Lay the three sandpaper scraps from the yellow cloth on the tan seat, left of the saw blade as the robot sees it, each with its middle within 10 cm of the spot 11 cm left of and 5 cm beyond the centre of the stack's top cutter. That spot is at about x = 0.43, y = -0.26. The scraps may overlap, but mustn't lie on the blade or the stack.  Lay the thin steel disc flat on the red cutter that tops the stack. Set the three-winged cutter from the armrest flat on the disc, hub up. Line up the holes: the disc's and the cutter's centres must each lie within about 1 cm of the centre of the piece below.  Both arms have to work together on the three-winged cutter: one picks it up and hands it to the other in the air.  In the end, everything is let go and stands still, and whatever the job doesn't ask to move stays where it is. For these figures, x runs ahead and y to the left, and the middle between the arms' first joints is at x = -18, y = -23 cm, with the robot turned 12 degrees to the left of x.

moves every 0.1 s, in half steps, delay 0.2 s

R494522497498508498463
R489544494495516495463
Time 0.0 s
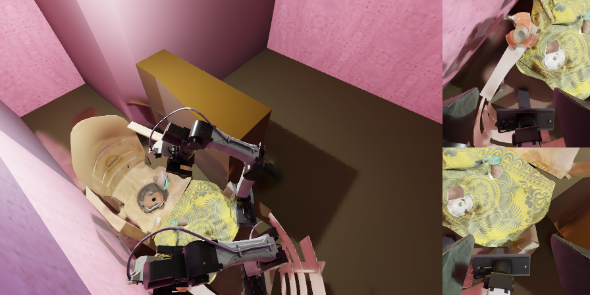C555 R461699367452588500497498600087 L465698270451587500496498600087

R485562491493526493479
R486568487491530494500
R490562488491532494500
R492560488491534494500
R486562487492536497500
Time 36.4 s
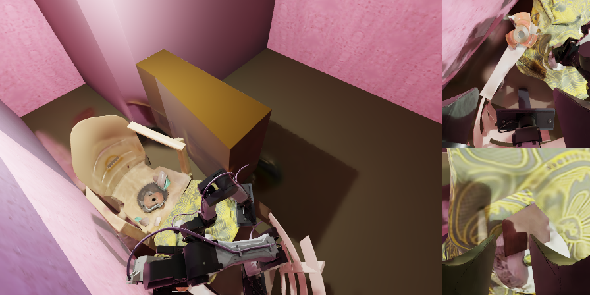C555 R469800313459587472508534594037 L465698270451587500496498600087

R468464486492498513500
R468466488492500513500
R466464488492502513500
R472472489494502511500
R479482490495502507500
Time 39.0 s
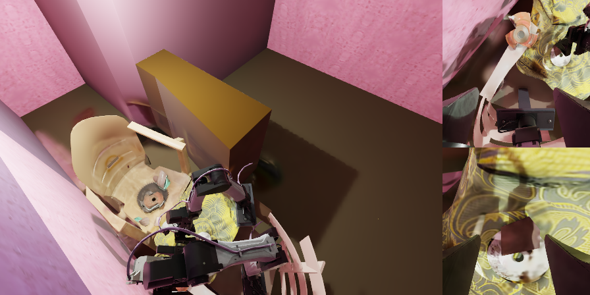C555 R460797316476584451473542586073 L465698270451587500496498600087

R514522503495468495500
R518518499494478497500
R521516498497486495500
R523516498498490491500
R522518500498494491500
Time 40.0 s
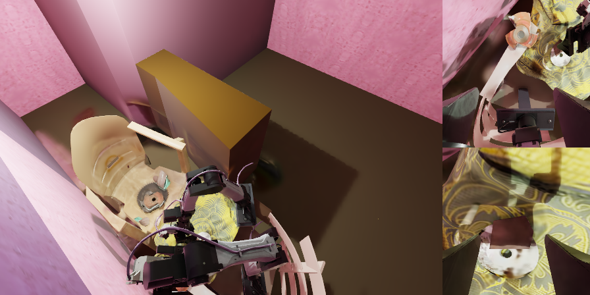C555 R461800318489583445457546578073 L465698270451587500496498600087

R508504501
R506502501
R506502501
R506502501
R506502501
R506502501
R506502501
R506502503
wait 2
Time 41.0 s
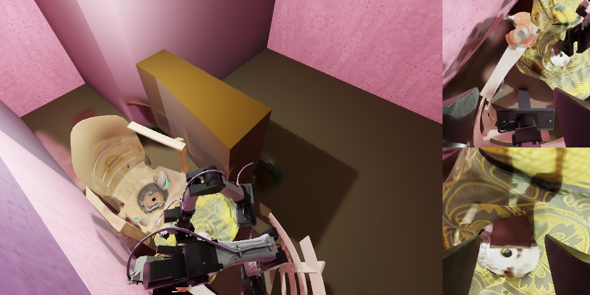C555 R461800318489583445457546578073 L465698270451587500496498600087

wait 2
R505514495505502495500
R510524492510502492500
R510530492512504490500
R504526491511504494500
R492518490511504498500
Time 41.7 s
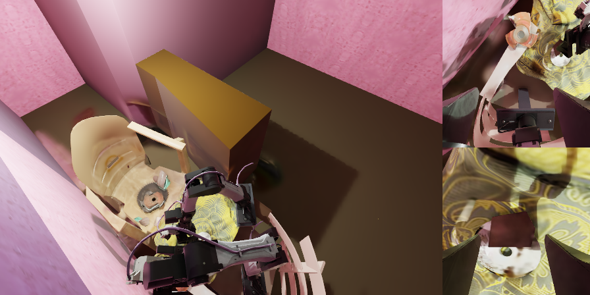C555 R464803318493584447459546579073 L465698270451587500496498600087

R483510491508504499500
R477504492506504503500
R477500492503504505500
R479498494503502505500
R479498492
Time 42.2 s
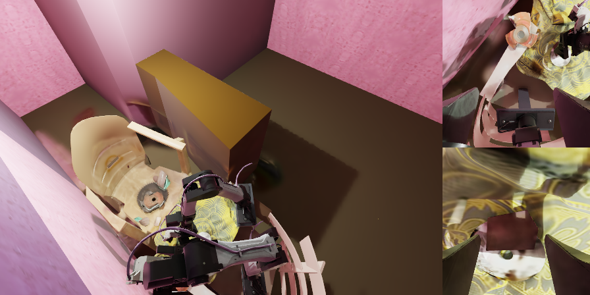C555 R467806317497587451463545581073 L465698270451587500496498600087

R483504493
R485508491504500503500
R491512492504500501500
R491512492502498500500
R489508494
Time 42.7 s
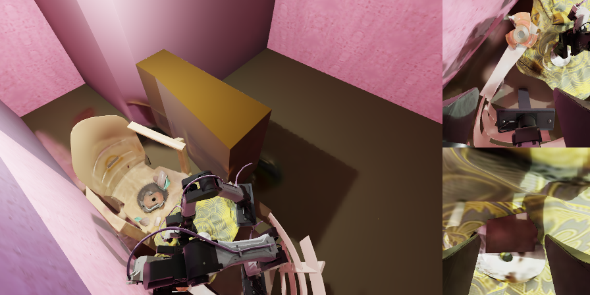C555 R467807317497587452463544582073 L465698270451587500496498600087

R487502496
R489502496
R489502496
R489502496
R489502496
R492500497
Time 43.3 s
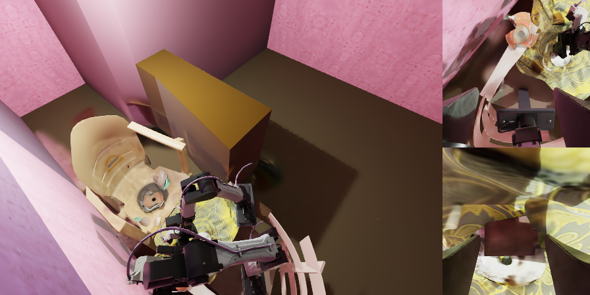C555 R466809316498588452463544582073 L465698270451587500496498600087

R496500497
hold
hold
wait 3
R498500502502500500465
R498500502502500500465
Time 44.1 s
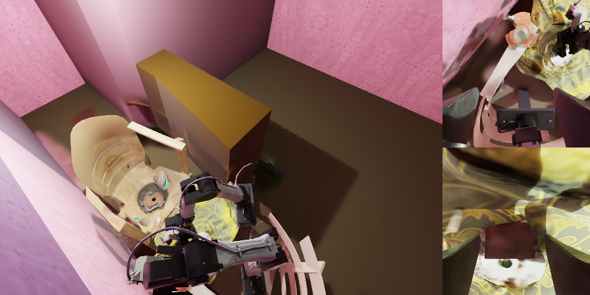C555 R466809316498588452462544582073 L465698270451587500496498600087

R504502503502500500479
R508502503500500498481
R508502503500500498481
R508502503500500498481
R508502503
R508502503
R508502503
R508502503
R508502503
R508502503
R506502503
R506502503
R506502503
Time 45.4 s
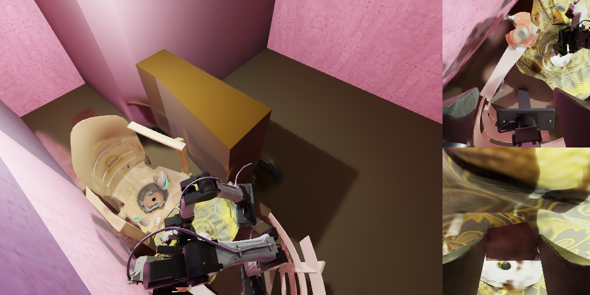C555 R465808315496588452462543582058 L465698270451587500496498600087

R506502503
R497484506500502502490
R490468510499506508490
R466438520498512512490
R434410525497518518490
R395388528498526522490
R375378530500532522490
R391408517500524520490
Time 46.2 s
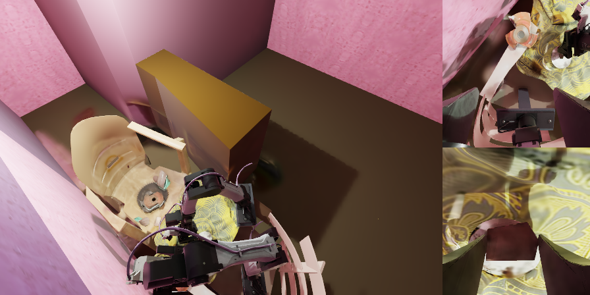C555 R465801321495589455468542585058 L465698270451587500496498600087

R387404518500526522490
R387396526503530517490
R374398532503534519490
R387416520500526524490
R398430522500526520490
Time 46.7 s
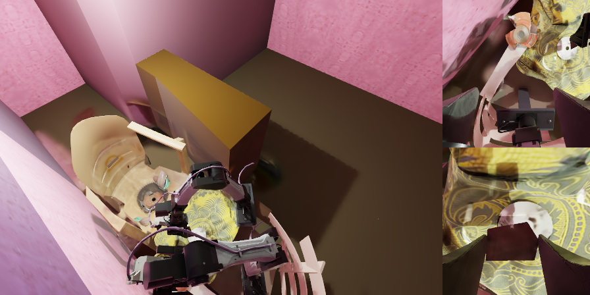C555 R452789326488591460480537590058 L465698270451587500496498600087

R406434525501528516490
R382442533503532519490
R379460539505536517490
R386480542506536511490
R396496544505536507490
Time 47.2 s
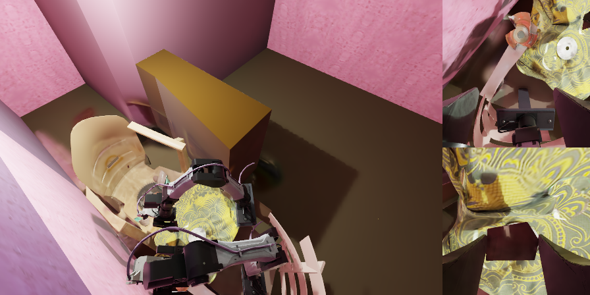C555 R436781331475590465491534594058 L465698270451587500496498600087

R394502544504536509490
R394502544506536511490
R401514539506534511490
R404524537504532513490
R408534536504530511490
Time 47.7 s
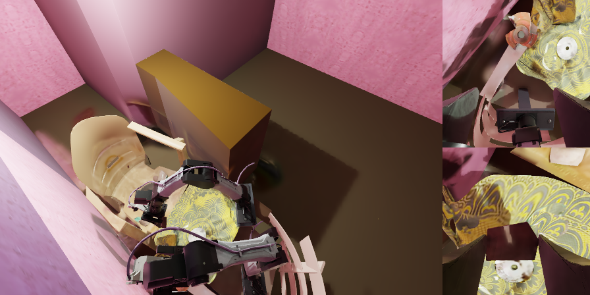C555 R421786338469592475509529595058 L465698270451587500496498600087

R412538537504530511490
R412538537504528511490
R410536536504528513490
R410536536504528513490
R410538536504528513490
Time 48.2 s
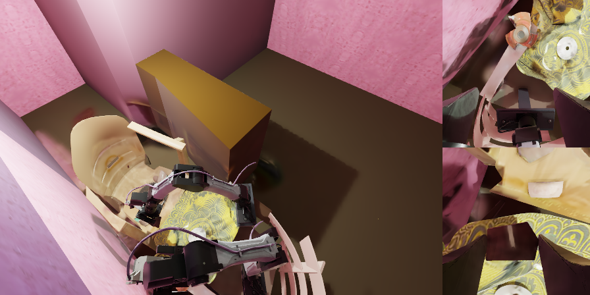C555 R409801344465592484524525594058 L465698270451587500496498600087

R412538535504526513490
R430514528504520513490
R437510521502516513490
R436508515501512514490
R436512515501512514490
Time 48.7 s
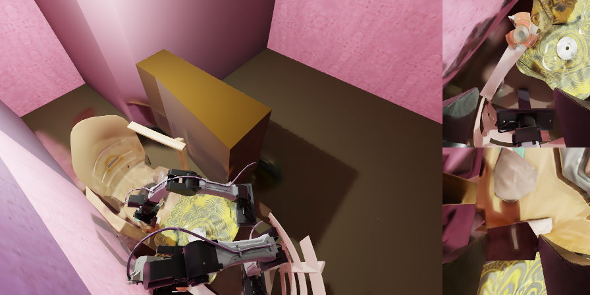C555 R401812348464593491534523591058 L465698270451587500496498600087

R449510513500510510490
R451504511500510510490
R452496509500508512490
R454494508500506512490
R456494508500506510490
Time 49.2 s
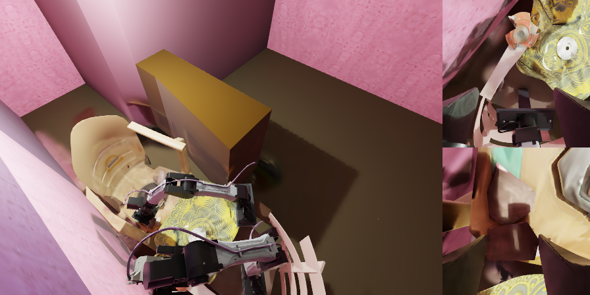C555 R397819348463592492536522591058 L465698270451587500496498600087

R454494508500506510490
R456492506498506512490
R460492505498506510490
R462488505498506510490
R462486505498504510490
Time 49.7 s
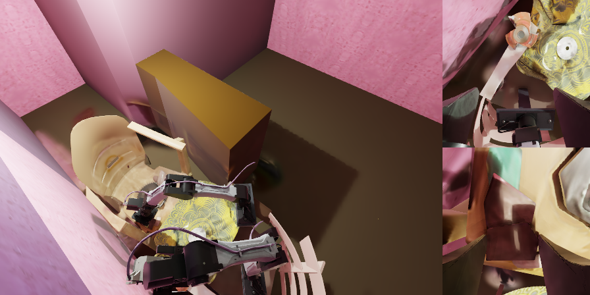C555 R396823349462592493537522590058 L465698270451587500496498600087

R466484506498504510490
R466486506498504510490
R469486504499504508490
R468484506499504508490
R475486505499504508490
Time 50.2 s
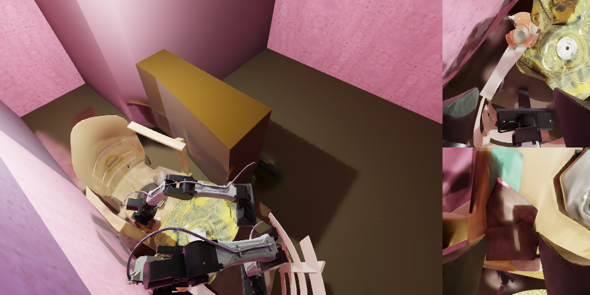C555 R394823349461592493537522590058 L465698270451587500496498600087

R483488505499504506490
R489492504
R491492502
R492492501
R494494499
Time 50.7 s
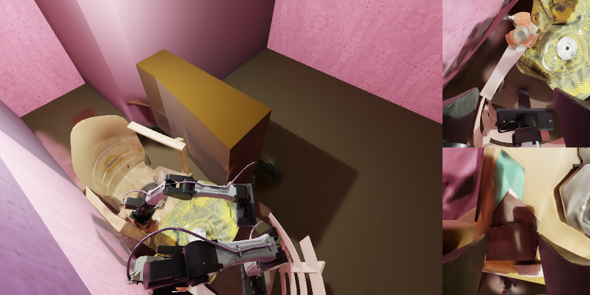C555 R392822349459591493538524590058 L465698270451587500496498600087

R496494499
hold
hold
hold
R500498500500500500514
R500498500500500500511
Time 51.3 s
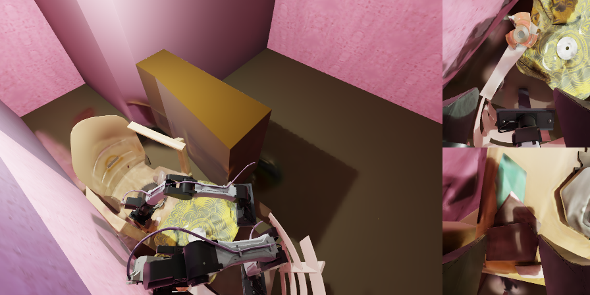C555 R391821349458591493538524589058 L465698270451587500496498600087

R500496500500500500509
hold
hold
hold
R496484501500500502500
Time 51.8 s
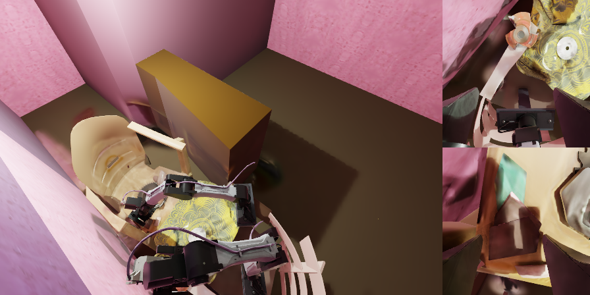C555 R391821349458591493538524589068 L465698270451587500496498600087

R489470502501500506500
R506444499501496508500
R525420496500494510500
R547416490501490506500
R558422484501486506500
R568444482500484502500
R581460480500484498500
R584464475501482496500
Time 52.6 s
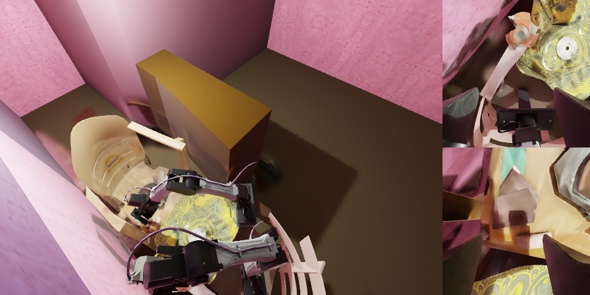C555 R400809350455589493535525590068 L465698270451587500496498600087

R581462470498480498500
R578462465498478500500
R580464464498478500500
R582470464498478500500
R584476465498478500500
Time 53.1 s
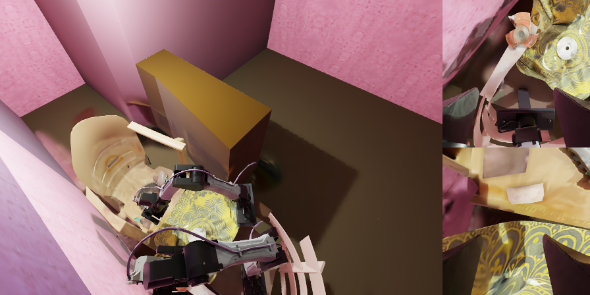C555 R415805348458590491530523592068 L465698270451587500496498600087

R588480465498478498500
R587482467498480498500
R587486467498480498500
R587490467498478498500
R587494467498478498500
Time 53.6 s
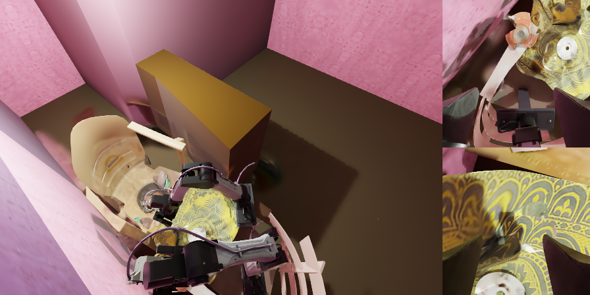C555 R432802344461591488523522595068 L465698270451587500496498600087

R589500468496478497500
R591502470496480497500
R587504471496480497500
R563502477498484498500
R553502479498486498500
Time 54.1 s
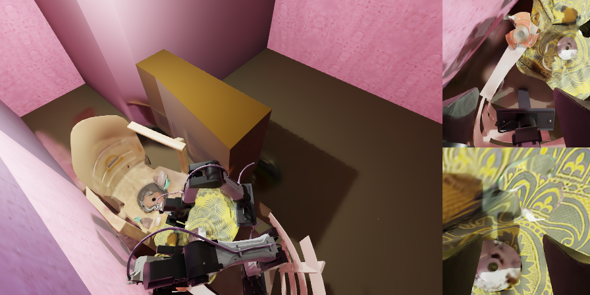C555 R449802340463592485514522597068 L465698270451587500496498600087

R548500480498486500500
R550502481498486498500
R544502484498488498500
R537500485498488500500
R533498486498490500500
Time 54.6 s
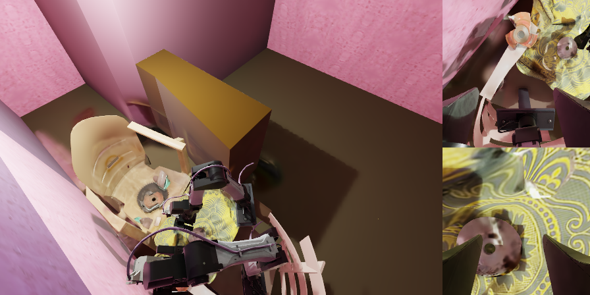C555 R458804337465592483510521597068 L465698270451587500496498600087

R531498485498490500500
R529498487498490500500
R531500487498490498500
R528500489498490498500
R522498490498492500500
